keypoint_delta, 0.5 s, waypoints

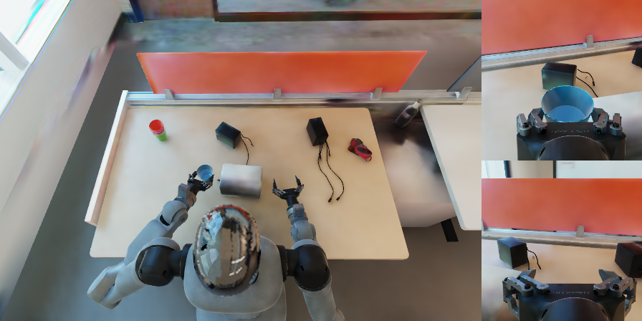R 185 1174 512, -14 24 96, 99 -1 15, 102. L -195 1165 534, 31 48 82, 94 -2 -34, 75. Camera 1366, -2 89 46, 100 2 0

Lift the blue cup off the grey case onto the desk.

L422544481442501537458501489
